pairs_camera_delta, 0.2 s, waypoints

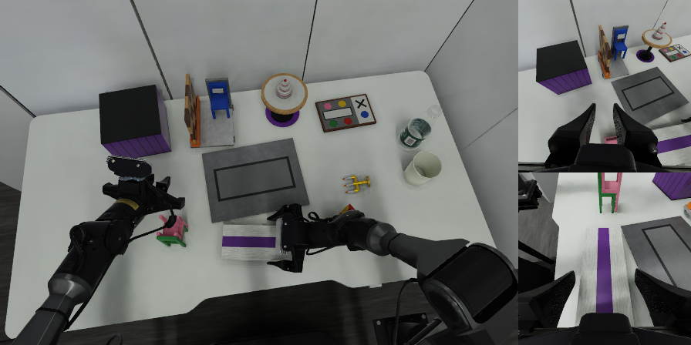R 33 164 812, -71 23 67, 2 -93 35, 99. L -217 19 733, 14 -39 91, 98 19 -7, 29. Camera 860, 0 -37 -93

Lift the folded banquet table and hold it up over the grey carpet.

R: position x=-2 y=+2 z=+2 rotation rx=-0.7 ry=-0.1 rz=-0.1 grip=+1 | L: grip=+1
